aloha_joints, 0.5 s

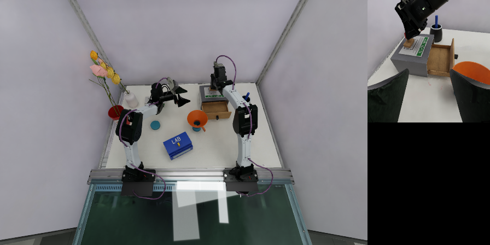R joints 14 126 113 -23 9 7, 589 -187 165, 81 3 -59, -3 100 1, 24. L joints -19 114 74 40 57 1, 451 8 220, 26 -97 0, -97 -26 0, 79. Camera -170 0 962, 50 3 -87, 0 -100 -3
[-0.324, 1.998, 1.291, 0.704, 0.992, 0.011, 0.91, 0.236, 2.202, 1.967, -0.406, 0.158, 0.130, 0.27]

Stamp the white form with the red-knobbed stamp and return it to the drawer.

[-0.324, 1.999, 1.291, 0.704, 0.992, 0.011, 0.92, 0.237, 2.266, 2.146, -0.625, 0.160, 0.129, 0.13]
